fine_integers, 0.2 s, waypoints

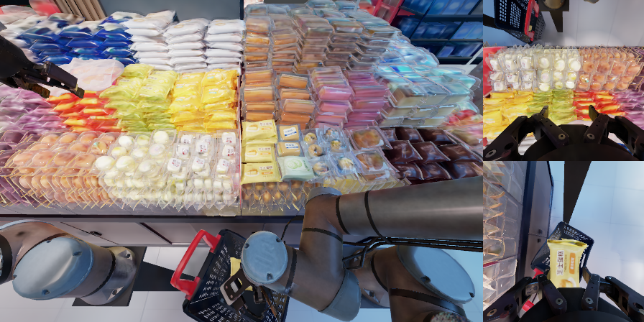R 5 -37 187, 0 0 -100, -99 -11 0, 72. L 374 479 569, 46 1 -89, 0 100 1, 88. Camera -44 1 813, 62 1 -79, 1 -100 0
479,-3673,18749,-23373,20981,79,7180,37403,47931,56946,4,26650,108,8757

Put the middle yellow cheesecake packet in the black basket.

-516,-3802,7166,-23404,20999,102,7121,37404,47931,56948,5,26650,108,8760
